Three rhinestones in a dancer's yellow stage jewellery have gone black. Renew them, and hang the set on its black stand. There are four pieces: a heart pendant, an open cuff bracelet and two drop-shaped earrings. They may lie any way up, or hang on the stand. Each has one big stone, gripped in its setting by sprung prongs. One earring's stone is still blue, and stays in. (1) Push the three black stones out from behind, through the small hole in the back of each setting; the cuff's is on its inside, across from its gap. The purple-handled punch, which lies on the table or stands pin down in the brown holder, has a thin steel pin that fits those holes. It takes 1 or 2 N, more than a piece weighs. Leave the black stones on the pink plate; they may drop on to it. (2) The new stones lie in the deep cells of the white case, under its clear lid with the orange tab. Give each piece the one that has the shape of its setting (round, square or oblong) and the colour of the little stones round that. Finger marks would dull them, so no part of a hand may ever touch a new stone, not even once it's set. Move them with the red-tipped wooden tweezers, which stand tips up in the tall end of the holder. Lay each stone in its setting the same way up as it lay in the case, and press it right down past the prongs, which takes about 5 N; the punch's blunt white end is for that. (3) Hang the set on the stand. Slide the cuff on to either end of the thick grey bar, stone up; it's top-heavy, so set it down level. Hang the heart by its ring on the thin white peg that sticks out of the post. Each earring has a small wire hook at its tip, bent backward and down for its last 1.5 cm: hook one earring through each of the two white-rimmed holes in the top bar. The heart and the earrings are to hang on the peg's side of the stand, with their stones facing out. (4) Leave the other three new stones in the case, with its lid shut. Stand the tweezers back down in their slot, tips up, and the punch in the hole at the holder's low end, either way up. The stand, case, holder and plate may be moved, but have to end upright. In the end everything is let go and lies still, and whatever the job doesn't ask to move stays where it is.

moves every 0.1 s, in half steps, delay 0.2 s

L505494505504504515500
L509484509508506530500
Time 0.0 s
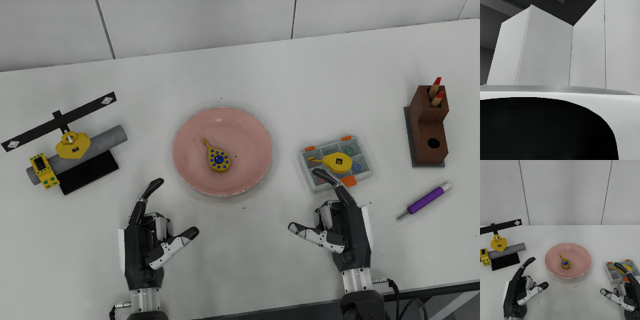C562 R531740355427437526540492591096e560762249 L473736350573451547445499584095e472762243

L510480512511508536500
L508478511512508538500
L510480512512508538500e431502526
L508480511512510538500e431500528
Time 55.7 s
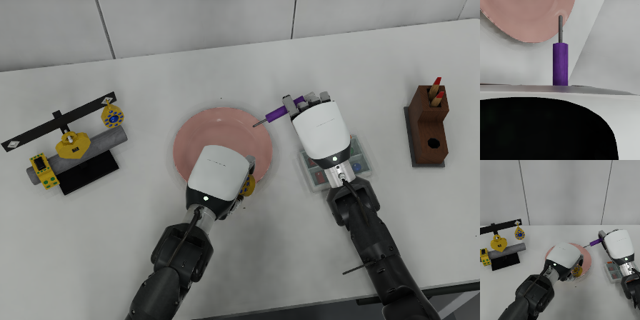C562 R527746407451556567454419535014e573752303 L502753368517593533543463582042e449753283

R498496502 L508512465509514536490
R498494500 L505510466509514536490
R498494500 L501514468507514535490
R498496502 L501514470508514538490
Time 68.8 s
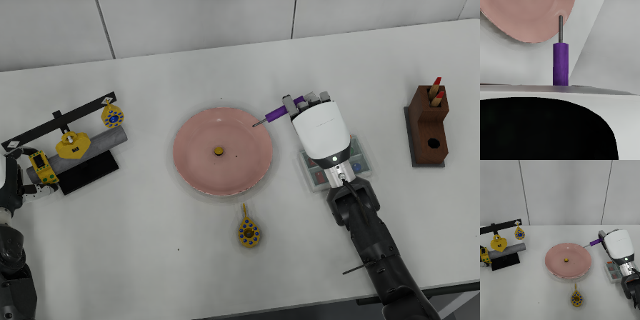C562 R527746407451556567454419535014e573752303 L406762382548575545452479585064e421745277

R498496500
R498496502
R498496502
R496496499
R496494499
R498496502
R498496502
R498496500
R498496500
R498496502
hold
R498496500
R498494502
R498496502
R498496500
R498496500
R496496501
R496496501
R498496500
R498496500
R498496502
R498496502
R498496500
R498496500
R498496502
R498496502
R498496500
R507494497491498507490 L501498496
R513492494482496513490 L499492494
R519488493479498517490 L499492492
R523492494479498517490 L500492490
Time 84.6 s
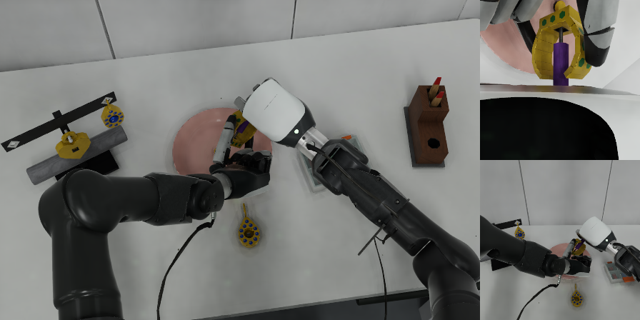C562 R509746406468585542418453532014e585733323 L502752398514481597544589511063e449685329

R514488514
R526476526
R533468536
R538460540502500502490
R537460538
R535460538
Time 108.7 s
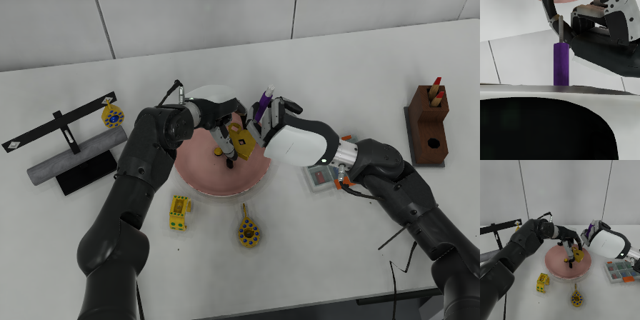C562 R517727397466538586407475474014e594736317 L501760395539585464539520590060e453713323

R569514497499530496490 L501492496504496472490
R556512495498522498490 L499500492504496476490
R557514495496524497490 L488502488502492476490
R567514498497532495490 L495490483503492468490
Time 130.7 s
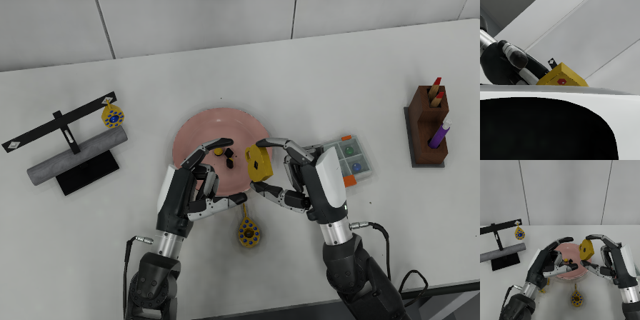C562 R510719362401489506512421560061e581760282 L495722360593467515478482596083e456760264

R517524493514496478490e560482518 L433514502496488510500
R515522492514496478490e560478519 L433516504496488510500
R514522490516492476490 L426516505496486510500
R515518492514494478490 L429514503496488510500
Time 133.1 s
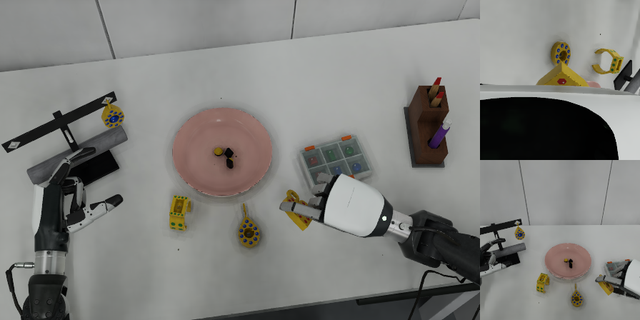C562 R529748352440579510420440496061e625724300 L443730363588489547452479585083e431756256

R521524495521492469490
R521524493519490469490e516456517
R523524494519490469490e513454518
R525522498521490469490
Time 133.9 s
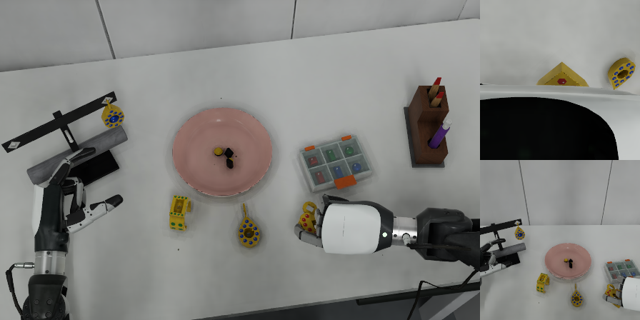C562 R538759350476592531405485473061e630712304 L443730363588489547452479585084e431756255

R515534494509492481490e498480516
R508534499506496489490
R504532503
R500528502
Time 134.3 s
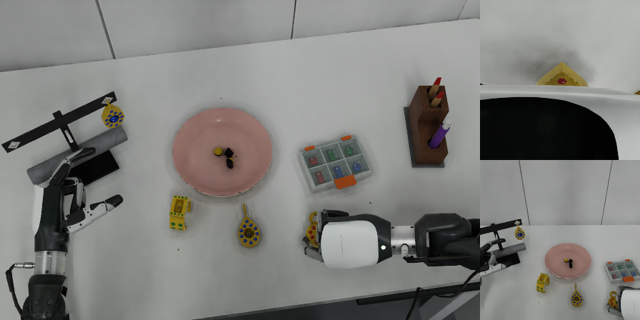C562 R542766348488592536406500467061e630710305 L443730363588489547452479585084e431756255

R498524500
R498518498
R498514500
R498508500500498502514e497498506
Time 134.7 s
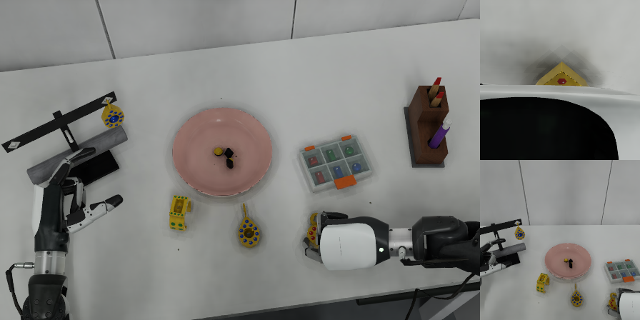C562 R542771349488592537405501468061e629711306 L443730363588489547452479585084e431756255

R498504498500498502511e497494506
R500502498500500500505
hold
hold
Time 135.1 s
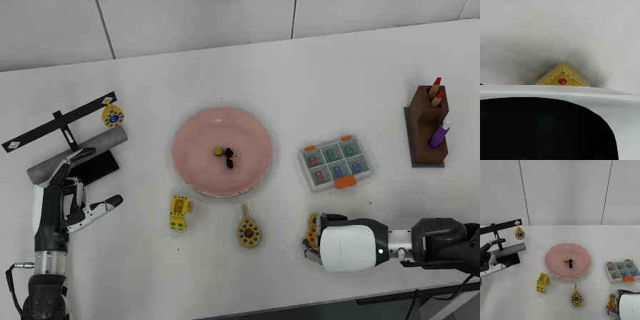C562 R542772349487592538405500467061e629712306 L443730363588489547452479585084e431756255

hold
R500502498500500500526
R500502498500500500526
R500502500500500498514
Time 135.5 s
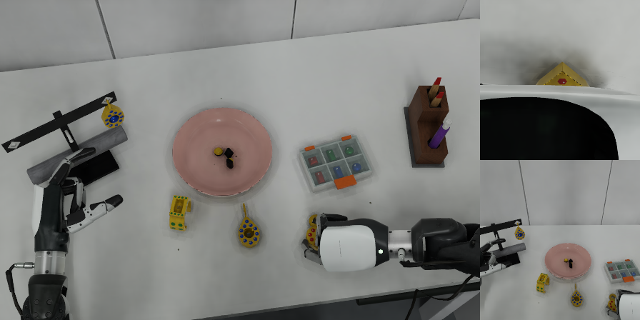C562 R542772349487592537405500468073e629712306 L443730363588489547452479585084e431756255

R500500502500500500505
hold
hold
hold
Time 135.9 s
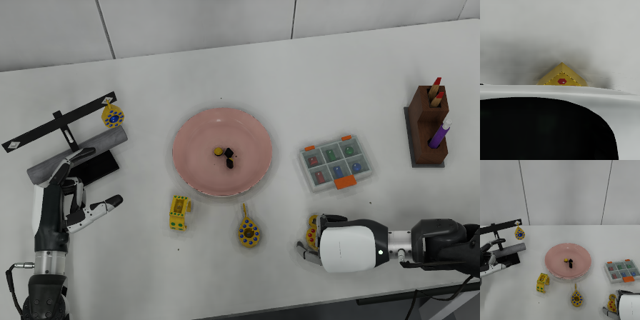C562 R542772348487592537405500468083e629711306 L443730363588489547452479585084e431756255

R500482500
R500462502
R503456507501506504500
R506458515505512509500
R509472518504522515500
R511480520501528520500
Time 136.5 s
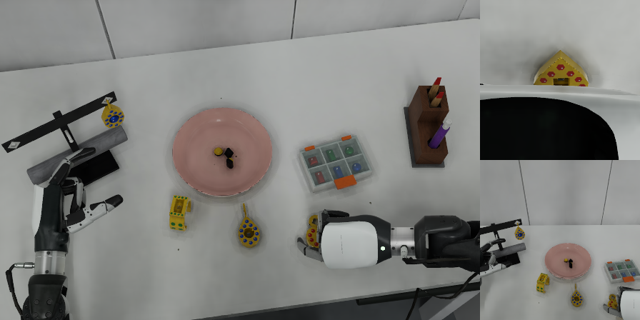C562 R542765350486591538404497471083e630709305 L443730363588489547452479585084e431756255

R514490514497530522496
R515494510497530522500
R513494508496530524500
R511496506496528524500
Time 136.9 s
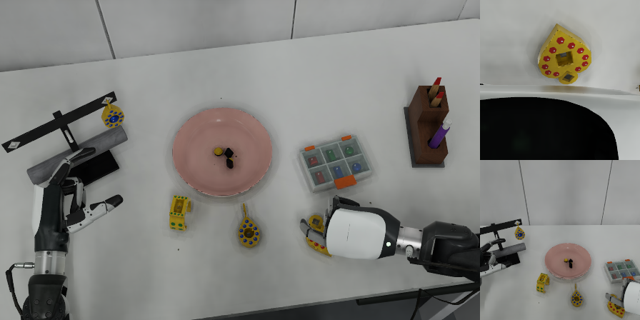C562 R544761354481589542402483491083e632712300 L443730363588489547452479585084e431756255

R509496507494528523495
R507494509494530525495e492560448
R506492515494530525495e487568443
R505494517494530527500
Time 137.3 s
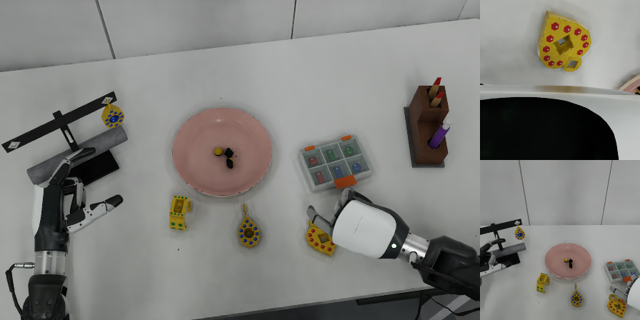C562 R546759357475586544406467511082e632719294 L443730363588489547452479585084e431756255

R506494523494528527500
R506490529496526526500
R504492523498516516500e475550468
R503496519498512510500e473548465
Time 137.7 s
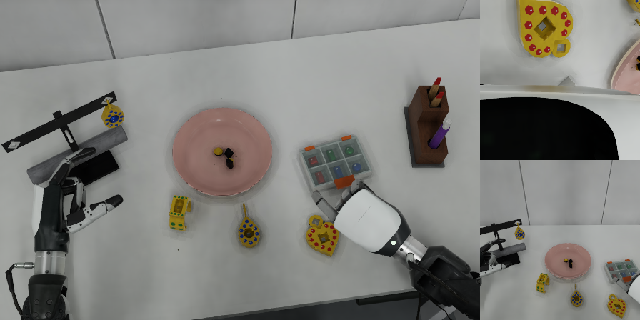C562 R547757361468583546417452529078e629729287 L443730363588489547452479585084e431756255

R505498519498512510500
R505498519498510510500
R503496517499506508500
R502496514499506508500e473536478
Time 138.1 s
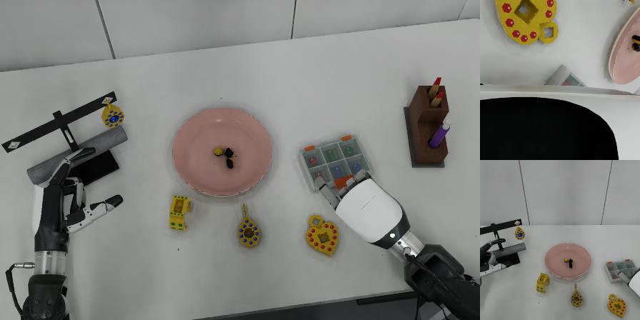C562 R548756365466581548423447535078e624736283 L443730363588489547452479585084e431756255

R501494516499506508500e468542473
R502498514499508508500
R504500511499508504500
R503500505
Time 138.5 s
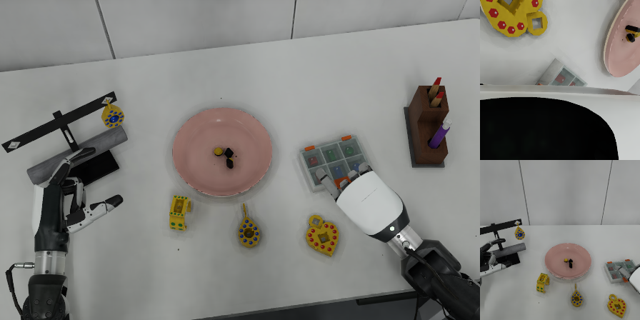C562 R548755368464579549427443538078e621740281 L443730363588489547452479585084e431756255

Re491510491
Re493508491
hold
hold
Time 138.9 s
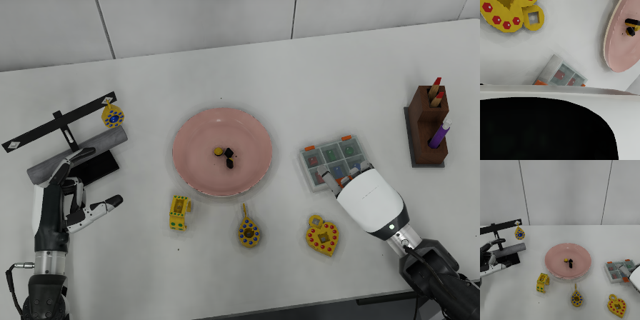C562 R548755369464579550428442539078e619742280 L443730363588489547452479585084e431756255

hold
R499518504
R497534508
R494540511
R492540513e470524497
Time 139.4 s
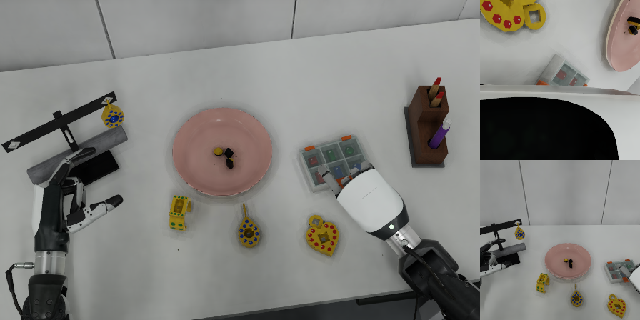C562 R549758370465579550428443540078e617744280 L443730363588489547452479585084e431756255

R491528521e469522505
R491516529
R494496527
R494478527
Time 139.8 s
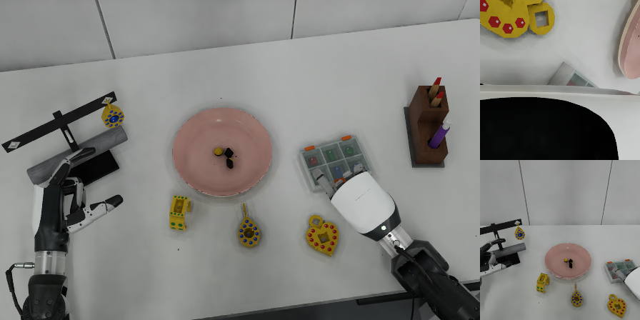C562 R547765373465580549428444540078e613747281 L443730363588489547452479585084e431756255

R495460519
R496444515
R493430517
R492422525
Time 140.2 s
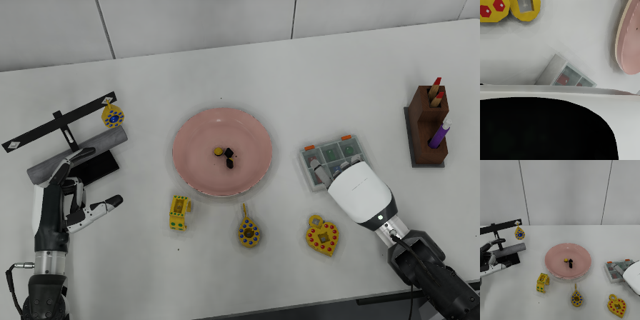C562 R546761376465581548428444541078e612746285 L443730363588489547452479585084e431756255

R491424533
R490426539
R487434546
R486438552
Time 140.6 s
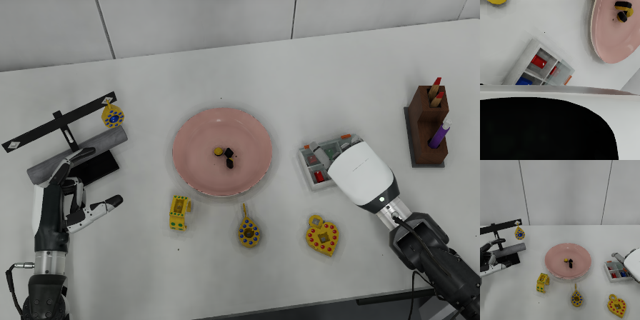C562 R544749381465580548428444541078e613743291 L443730363588489547452479585084e431756255

R483448558
R482456562e471486556
R482468566
R479476568
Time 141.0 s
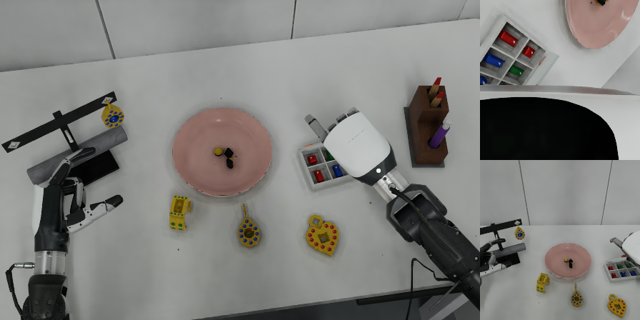C562 R542741391465580549427444540077e610740301 L443730363588489547452479585084e431756255

R479486568
R477492567
R479494553
R483488542
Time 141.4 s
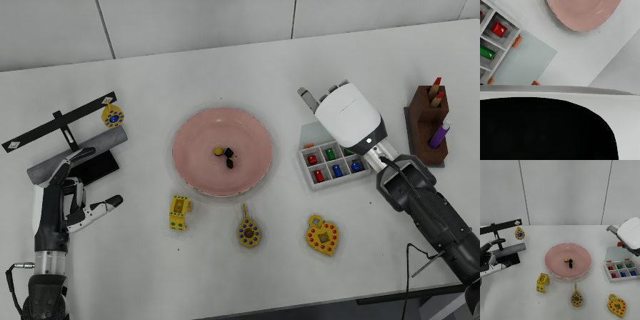C562 R539739404465580549428443540077e603737310 L443730363588489547452479585084e431756255

R492464511
R500444486
R527466472505494495500
R555496472508492489500
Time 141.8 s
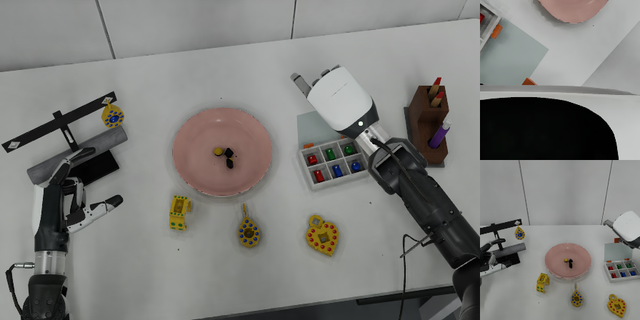C562 R536735407465580548428444540077e602735313 L443730363588489547452479585084e431756255

R571522471504492485500
R570534466505492483500e570472464
R566532464507492481500e568468464
R565534462505492481500
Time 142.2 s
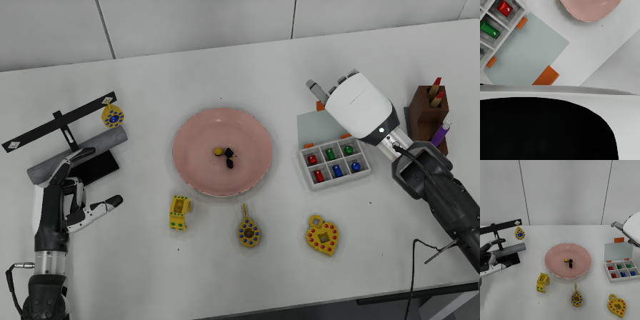C562 R547736402468580550421448533077e612731309 L443730363588489547452479585084e431756255

R563534461505492481500
R561536459507490481500
R557540458507490481500
R559542459505490479500e546466467
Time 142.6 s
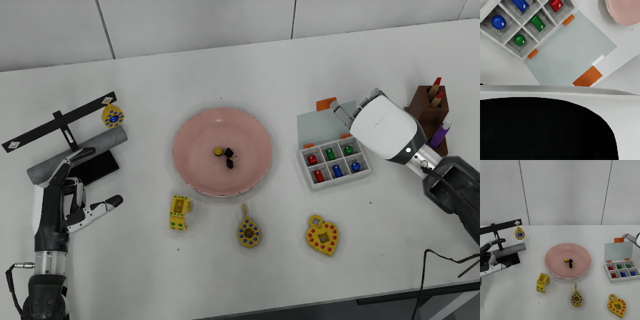C562 R558741394475581553413457525077e622726302 L443730363588489547452479585084e431756255

R561544461505490479500e543462470
R564538464508492477500
R566536468506492477500
R568536468503492478500
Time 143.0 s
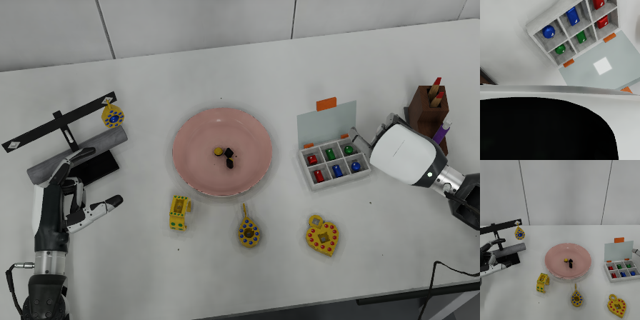C562 R569749387483581556406469516077e630721296 L443730363588489547452479585084e431756255

R569532472503492478500
R570528481503492478500
R567522488503494480500
R560516493503496482500
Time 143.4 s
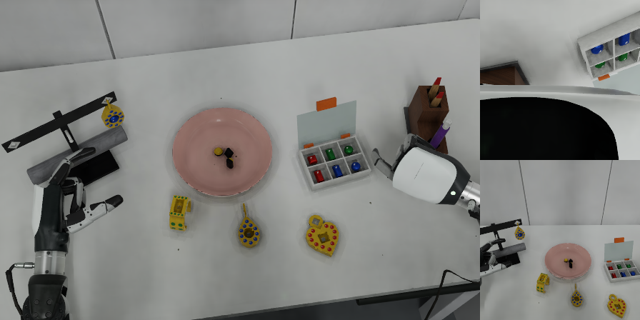C562 R581755381491582557402483508077e634716292 L443730363588489547452479585084e431756255

R549510496502496486500
R531504499501498492500
R526502504501498494500
R521504505501496494500
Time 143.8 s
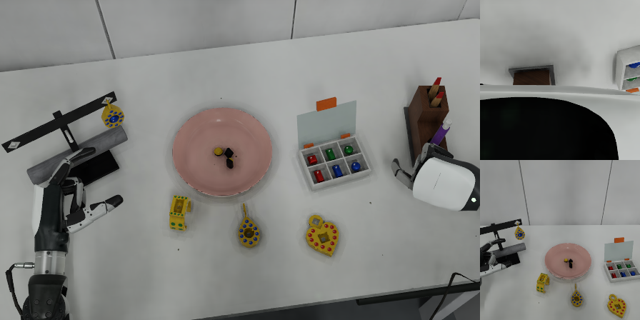C562 R590759380497582557400493506077e636713291 L443730363588489547452479585084e431756255

R523502508501498494500e502482514
R519498509501498494500e502482512
R517498509501498494500
R515496508
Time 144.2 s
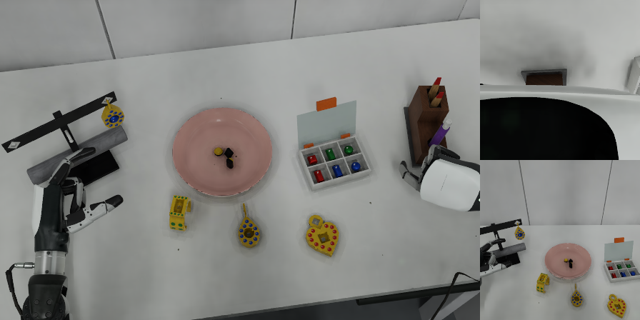C562 R594761380499583556400497504077e636712292 L443730363588489547452479585084e431756255

R515498506501498496500
R514500504
R508498503
hold
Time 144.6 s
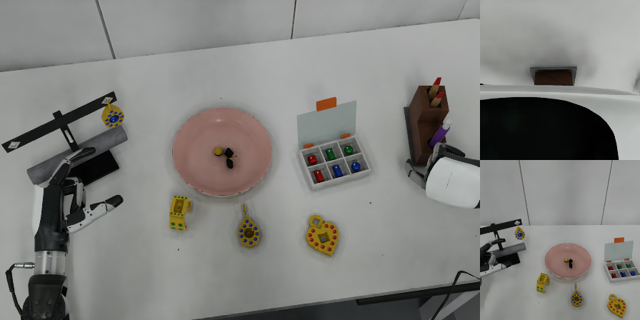C562 R597761381501582557400499503077e636711294 L443730363588489547452479585084e431756255

hold
R498496502
hold
hold
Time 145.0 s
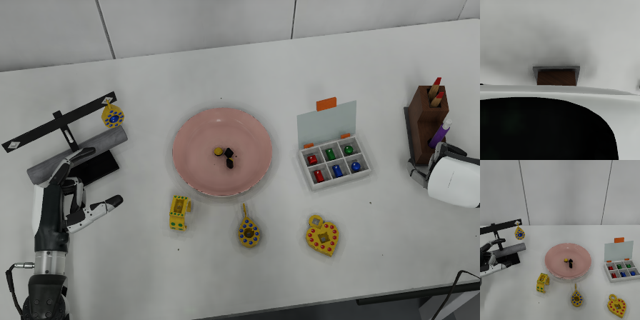C562 R597761382501582557400499503077e636710294 L443730363588489547452479585084e431756255

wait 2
R500506510
R501510520
R499510522
R495508519
